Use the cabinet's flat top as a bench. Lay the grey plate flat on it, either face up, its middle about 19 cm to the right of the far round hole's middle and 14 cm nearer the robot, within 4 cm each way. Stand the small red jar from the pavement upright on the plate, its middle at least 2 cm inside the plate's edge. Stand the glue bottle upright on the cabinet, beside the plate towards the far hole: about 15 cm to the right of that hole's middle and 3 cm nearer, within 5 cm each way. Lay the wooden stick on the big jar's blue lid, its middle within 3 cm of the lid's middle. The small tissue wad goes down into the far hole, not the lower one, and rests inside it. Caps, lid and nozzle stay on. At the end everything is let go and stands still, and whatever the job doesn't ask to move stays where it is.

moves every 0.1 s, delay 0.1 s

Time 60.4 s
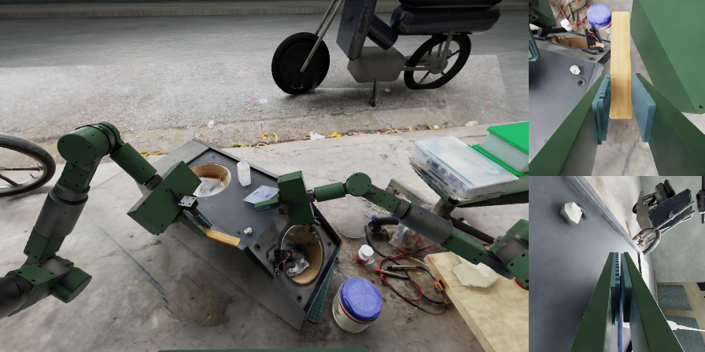C543 R491640364406534502468410529003e626618310 L463621331555582482468501405019e379622308 E500543

R498513501e484523488
R499509499
R499505499
Re496504498
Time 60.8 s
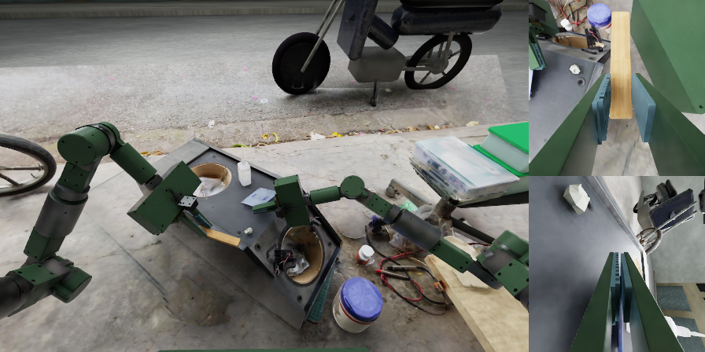C543 R490644365406533502469409528003e621624307 L463621331555582482468501405019e379622308 E500543

Re496504498
hold
hold
hold
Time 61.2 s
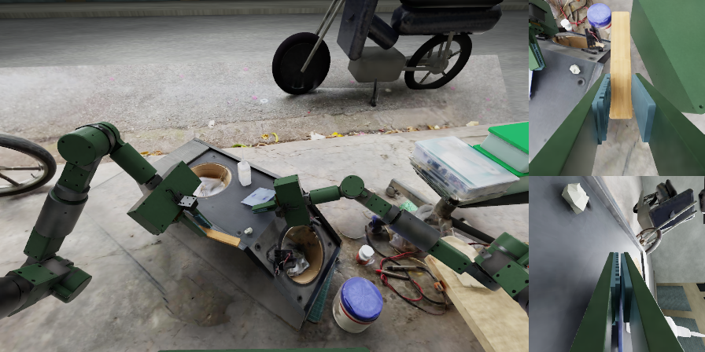C543 R490644365406533502469409529003e620625307 L463621331555582482468501405019e379622308 E500543

R500501499500499500538
R501501499500499500538
R501500500499500499524
Re490513492
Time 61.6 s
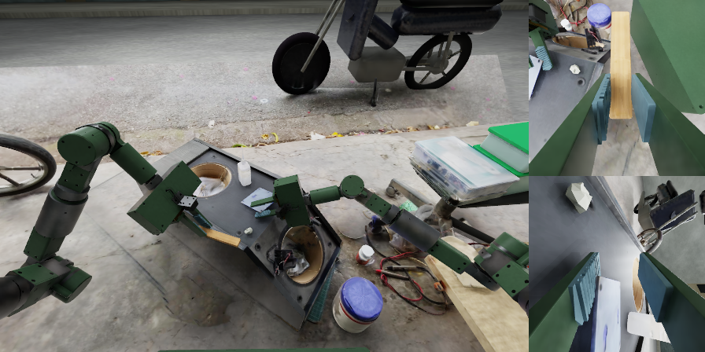C543 R490644365406534502468410529038e620625307 L463621331555582482468501405019e379622308 E500543

R501500499e488516489
hold
R511501494500500493500
R520499488500500487500
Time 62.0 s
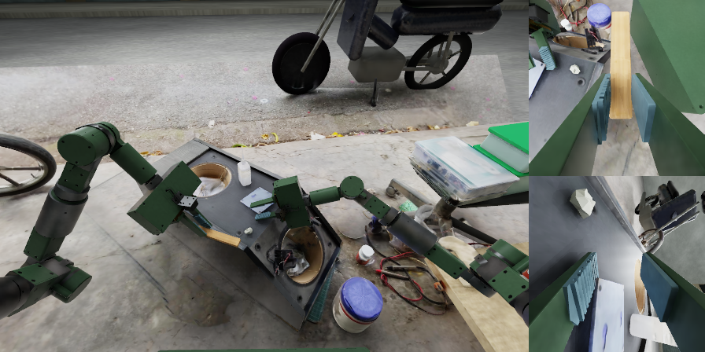C543 R490645363407536501466411530040e618627305 L463621331555582482468501405019e379622308 E500543

R522489488501500486500e510494501
R522481490501500487500e505495502
R514471488496506490500
R506462486492512493500
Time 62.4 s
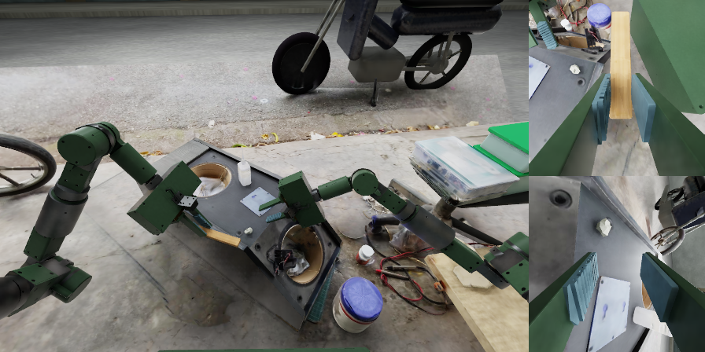C543 R498639357415552500450419532040e623622307 L463621331555582482468501405019e379622308 E500543

R496461482489518497500
R490465481485524501500e478518494
R487467481485525502500e467524493
R486468480484526503500
